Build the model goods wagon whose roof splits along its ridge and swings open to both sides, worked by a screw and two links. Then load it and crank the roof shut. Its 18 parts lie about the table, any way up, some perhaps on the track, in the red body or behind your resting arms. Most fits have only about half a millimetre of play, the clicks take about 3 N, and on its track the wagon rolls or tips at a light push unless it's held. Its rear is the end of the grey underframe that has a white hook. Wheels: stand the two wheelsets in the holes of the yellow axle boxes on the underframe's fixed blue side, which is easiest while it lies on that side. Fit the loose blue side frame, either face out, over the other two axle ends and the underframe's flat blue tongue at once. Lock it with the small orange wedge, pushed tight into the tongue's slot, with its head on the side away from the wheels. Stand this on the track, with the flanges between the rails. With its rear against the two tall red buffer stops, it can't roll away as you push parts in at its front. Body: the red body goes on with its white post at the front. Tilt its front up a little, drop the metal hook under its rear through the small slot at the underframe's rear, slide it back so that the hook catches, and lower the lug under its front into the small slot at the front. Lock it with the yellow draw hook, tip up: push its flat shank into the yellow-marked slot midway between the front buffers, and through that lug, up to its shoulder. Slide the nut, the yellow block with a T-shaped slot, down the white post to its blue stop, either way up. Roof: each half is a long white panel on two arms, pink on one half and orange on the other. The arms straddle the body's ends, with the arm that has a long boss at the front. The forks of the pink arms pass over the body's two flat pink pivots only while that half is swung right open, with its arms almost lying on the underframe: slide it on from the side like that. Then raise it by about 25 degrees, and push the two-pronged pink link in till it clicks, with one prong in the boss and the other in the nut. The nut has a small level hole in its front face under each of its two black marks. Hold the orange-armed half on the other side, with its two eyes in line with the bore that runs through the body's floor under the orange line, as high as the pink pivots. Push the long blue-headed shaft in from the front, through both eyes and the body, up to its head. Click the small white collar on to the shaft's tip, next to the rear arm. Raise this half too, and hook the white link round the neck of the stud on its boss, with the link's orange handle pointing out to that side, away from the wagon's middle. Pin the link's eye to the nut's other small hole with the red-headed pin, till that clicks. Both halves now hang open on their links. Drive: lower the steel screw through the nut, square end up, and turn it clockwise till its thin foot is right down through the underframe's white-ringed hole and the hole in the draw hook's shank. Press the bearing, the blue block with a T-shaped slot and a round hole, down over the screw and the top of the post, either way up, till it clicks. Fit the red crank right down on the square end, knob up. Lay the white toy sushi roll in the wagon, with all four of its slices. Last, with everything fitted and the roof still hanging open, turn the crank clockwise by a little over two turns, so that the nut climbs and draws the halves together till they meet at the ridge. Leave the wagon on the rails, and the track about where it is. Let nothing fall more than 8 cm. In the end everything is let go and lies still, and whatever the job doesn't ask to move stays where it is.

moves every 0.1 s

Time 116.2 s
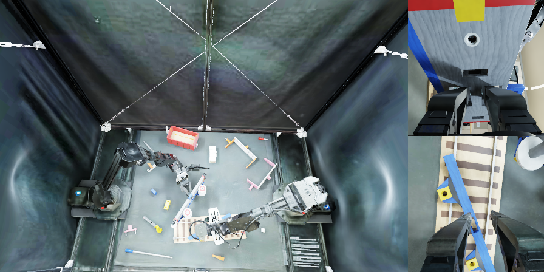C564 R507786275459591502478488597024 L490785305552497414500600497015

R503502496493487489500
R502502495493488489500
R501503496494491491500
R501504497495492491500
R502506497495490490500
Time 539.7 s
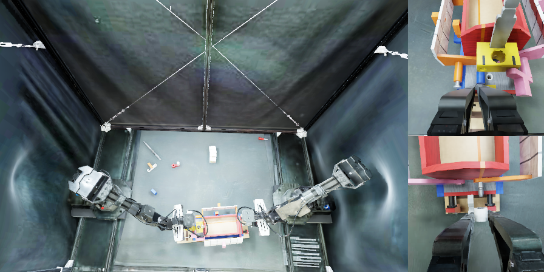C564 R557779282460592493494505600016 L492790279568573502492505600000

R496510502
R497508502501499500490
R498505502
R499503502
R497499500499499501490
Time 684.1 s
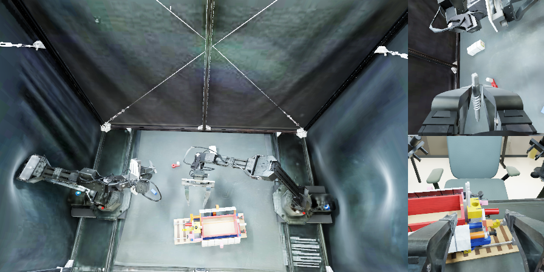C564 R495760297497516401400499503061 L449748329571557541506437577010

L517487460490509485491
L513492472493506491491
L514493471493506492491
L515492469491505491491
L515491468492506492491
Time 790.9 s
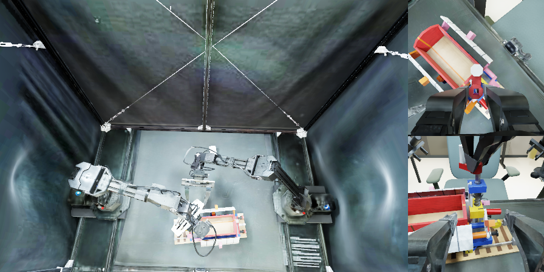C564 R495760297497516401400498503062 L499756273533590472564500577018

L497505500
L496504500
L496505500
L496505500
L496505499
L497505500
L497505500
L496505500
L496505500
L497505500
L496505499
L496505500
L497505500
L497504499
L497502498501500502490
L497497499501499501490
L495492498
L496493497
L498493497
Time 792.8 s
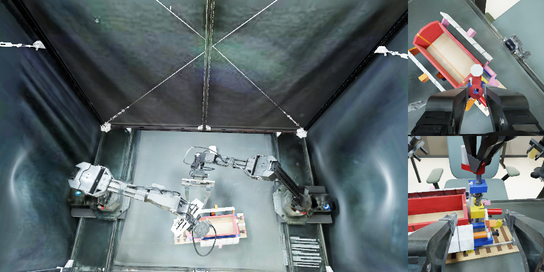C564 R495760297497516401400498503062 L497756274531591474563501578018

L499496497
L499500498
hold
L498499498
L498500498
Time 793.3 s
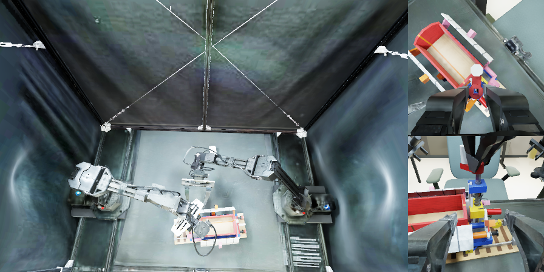C564 R495760297497516401400498503062 L498756273532591474563500578018

L497499498
L498499498
L498499499
L498499498
L497499498
L498499498
L498499499
L498498498
L498498499
L497499498
L498500498
L498499498
L498499499
L498499498
L498499498
L497497497
L496494496
L496496498500500499490
L497498498
L498501499
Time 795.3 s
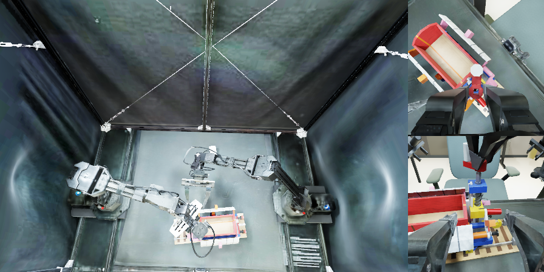C564 R495760297497516401400498503062 L497755272532591473563500578018

L499501500
L499502500
L499502500
L500505500
L500507499501500501490
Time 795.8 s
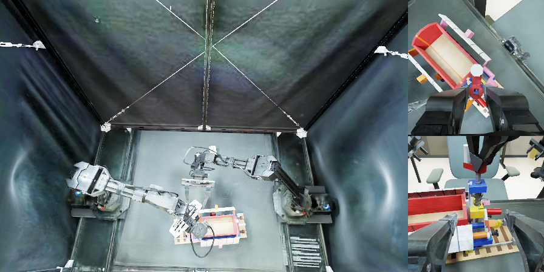C564 R495760297497516401400498503062 L497756272533590473563500578018

L500509499
L500511499
L499510498
L499510499
L499508500
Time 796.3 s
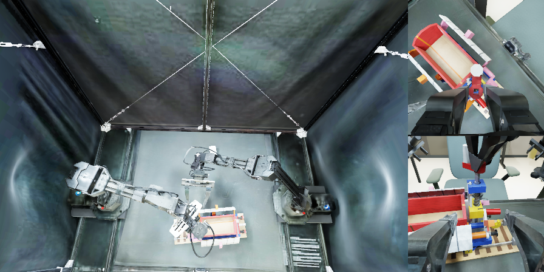C564 R495760297497516401400498503062 L497756272534590473563499578018

L499504501500499502490
L500505501
L500505502
L500505501
L500505501
L500505502
L500505501
L500505501
L500505502
L500505502
L500505502
L500505502
L500505501
L500504502
L500504501
L501504502
L501504502
L500504501
L501504501
L501504501
L502504502
L502504501
L503504502
L503504502
L502504501
L502504501
L503504501
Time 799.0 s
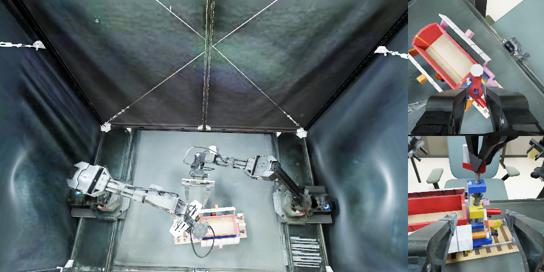C564 R495760297497516401400498503062 L497756272534590473563500578018

L504504502
L503505502
L503504501
L503505502
L504504502
L504504502
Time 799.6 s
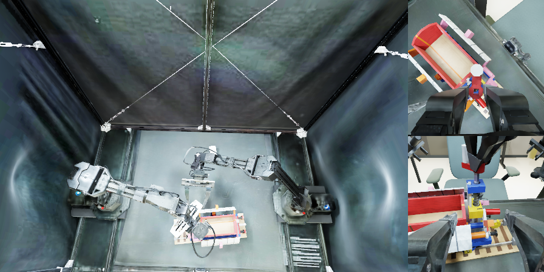C564 R495760297497516401400498503062 L497756272533590473563500578018

L504505502
L504505502
L504505502
L503505502
L503505502
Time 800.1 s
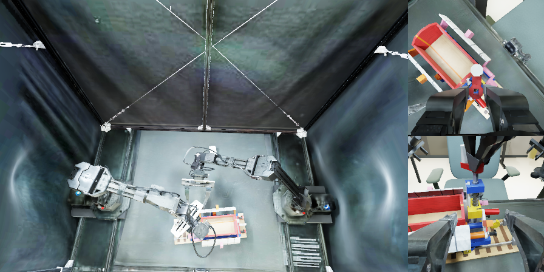C564 R495760297497516401400498503062 L498756272533590473562500578018

L503505501
L503504501
L503505502
L503504502
L502505502
L502504502
L502505502
L502504502
L502504502
L502505502
L502504502
L502504502
L502505502
L502504502
L502504502
L502504502
L502505502
L502504503
L503504503
L503504503
L503504503
L503504503
L503504504
L503504504
L504504504
L504503505
L503504505
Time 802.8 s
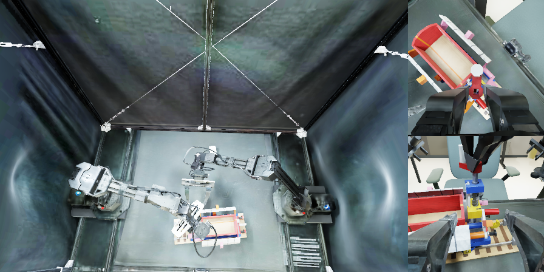C564 R495760297497516401400498503062 L499756272533590473563501578018

L502504504
L503504505
L502503504
L503504504
L503504505
L503504505
L503503504
L503504504
L502504505
L503504504
L503504505
L503504504
L503504505
L502504504
L502504505
L503503505
L503504505
L503503505
L503504505
L503504505
L503504506
L503504506
L503503506
L503504507
L503504507
L503504507
L503504507
L503504507
L502501504
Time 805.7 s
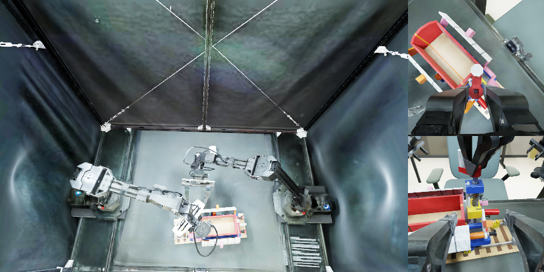C564 R495760297497516401400498503062 L499757273532591473563501578018

L502498503
L502498503
L501498503
L501498503
L501498503
L502498503
L501498503
L502498503
L502498503
L502498503
L501498503
L501497502
L501498503
L501500502500500498490
L501500502
L500501501499499497490
L500501501499499497490
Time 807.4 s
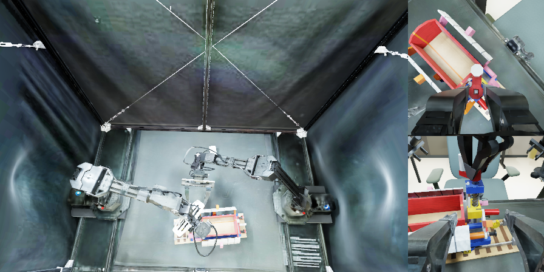C564 R495760297497516401400498503062 L499760273532591473563501578018

L500500500499500497490
L501499501
L501498500
L500499500
L500501500
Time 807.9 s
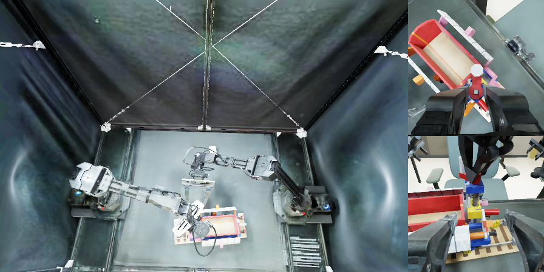C564 R495760297497516401400498503062 L499761273534590472563500578018

L501503500
L500503500
L500502500
L501502501
L500503501
L500503501
L500502501
L500502501
L500502501
L500502501
L500502500
L500502501
L500502501
L500503501
hold
L500503501
R502499511507501501500 L500502501500499500519
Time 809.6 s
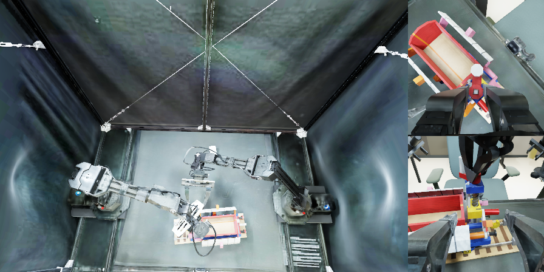C564 R496761297497517402400498503062 L499761273535589472563500578019

R504497522515503502500 L500503501500499501519
R506496531520505503500 L497493503500500500515
R507494537522507502500 L492482501
R510498538522507501500 L486474500500501501500
R511500539522507500500 L484466500501501501500
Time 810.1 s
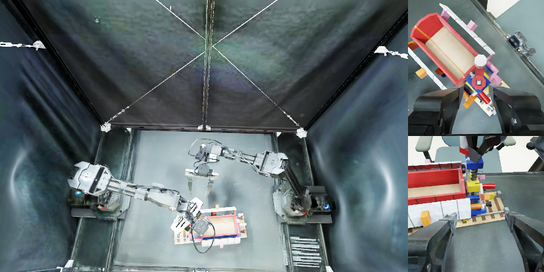C564 R499759308490545411401494508062 L496759276532591474562500578035

R513502539522507499500 L476465494504502505500
R513504540521507499500 L468467488507503509500
R509502528514505499500 L475474486506503507500
R510504529514505498500 L472477481507504509500
R512506533516505497500 L468476481509504511500
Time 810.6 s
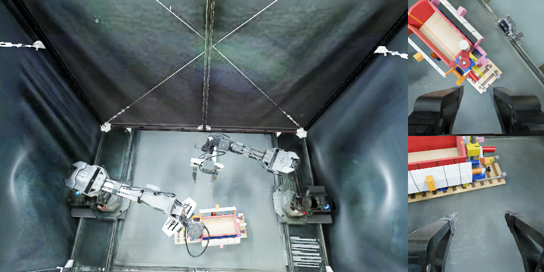C564 R503760320485566427401492514062 L486749275518597484563501577035

R510505527513504498500 L473482483507504509500
R512506531514505498500 L471484482508505511505
R514509535517505497500 L468483483510504513505
R511507528513504498500 L473485484508503510500
R512508530514504497500 L484490487503483505500
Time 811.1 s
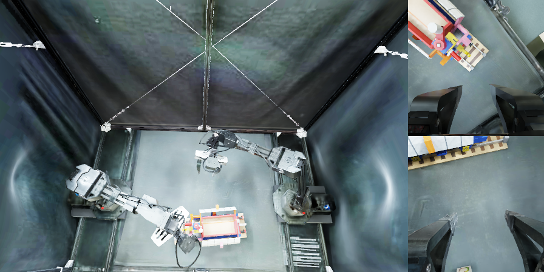C564 R508762331483581443402491517062 L475744270501600497563502577039

R513512534516504496500 L494495492499461502500
R511510529514504497500 L498495494499465500500
R512511531514503496500 L499495495499463500500
R514513535517503495500 L499495495498455500500
R512512529513502496500 L499495495498464500500
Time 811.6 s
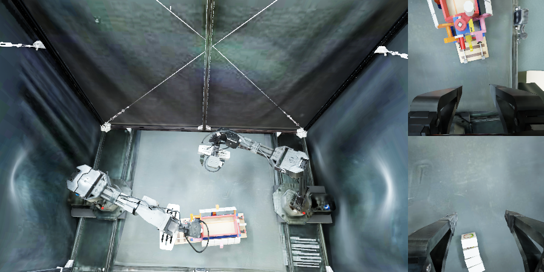C564 R511767341486591461402493519062 L473743270502600498510502599039

R512516528514501495500 L499495496498463500500
R513522530515500493500 L499496496498456500500
R511519525513500494500 L499496496499464500500
R509522522513499493500 L499496497499464500500
R508523522513498493500 L499496497499461500500
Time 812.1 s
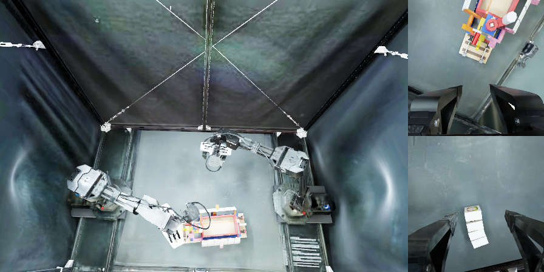C564 R515774352493598483402496518062 L471743268503600499445503584039

R508523520512497493500 L499497498499463500500
R505522515510496493500 L498497498499468500500
R505519512509496494500 L498496498499472500500
R504517509508496495500 L497496498499476500500
R502515506507497496500 L496496498499481500500
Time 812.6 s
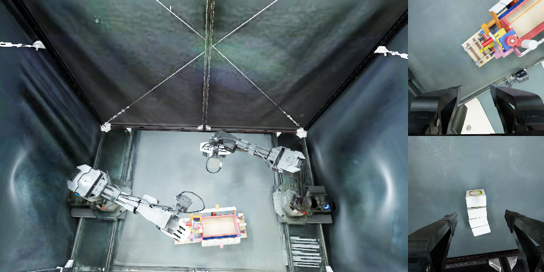C564 R516780357500600497401500512062 L471743267503600500413503549039

R503515506505498496500 L496496498499484500500
R503514505505498496500 L496496498500485500500
R503512503503498496500 L496495499500490499500
R502509501501499497500 L495496499500473500500
R502507500 L495495498499454500500
